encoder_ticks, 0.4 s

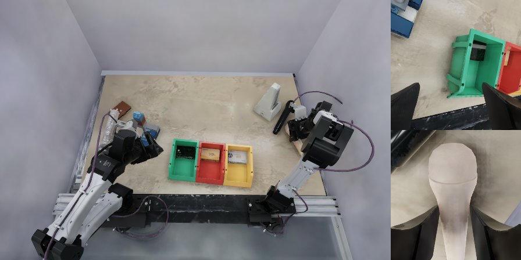R joints -33 110 70 -38 -16 -47, 324 -484 20, 31 11 -94, 29 -96 -2, 44. L joints -23 37 35 -43 1 -42, 184 195 156, 65 -31 -69, 11 -87 49, 86. Camera -161 14 972, 48 0 -88, 1 -100 0
1670,3305,2839,1621,1869,1508,44,1782,2467,2449,1564,2064,1576,86

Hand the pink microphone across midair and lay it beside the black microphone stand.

1671,3254,2923,1486,1871,1517,41,1754,2470,2452,1566,2051,1555,81
